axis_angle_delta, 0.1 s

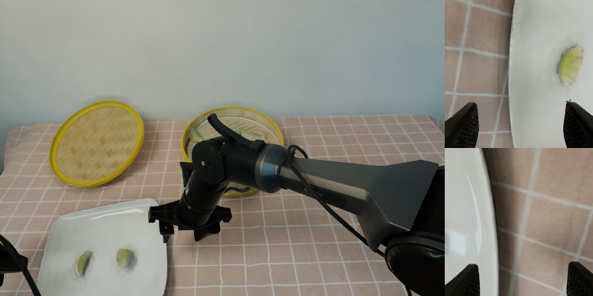R 284 122 57, -5 37 -93, 18 -91 -37, 54. L 212 406 80, 23 -40 -89, 21 -87 45, 54. Camera 39 31 547, 69 2 -72, -1 -100 -3

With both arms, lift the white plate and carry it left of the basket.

right position: -0.1 1.1 2.1; rotation: 0.91 -0.38 0.18 2.8; gripper: 5.5
left position: 0.1 0.5 0.4; rotation: 0.94 -0.35 0.05 1.3; gripper: 5.5
